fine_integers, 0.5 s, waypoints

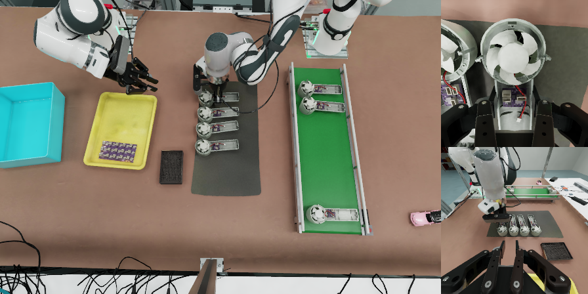R 387 -214 238, 1 75 -66, 100 -2 0, 29. L 316 9 28, 0 0 -100, -100 -4 0, 43. Camera 885 23 1039, -32 0 -95, -2 100 1
38699,-21393,23780,-17368,-17090,-7846,2897,31570,947,2754,22600,-21775,-30,4288

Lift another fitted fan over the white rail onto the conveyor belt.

38672,-21403,23777,-17368,-17088,-7840,2915,31547,892,6050,22645,-21838,-114,295
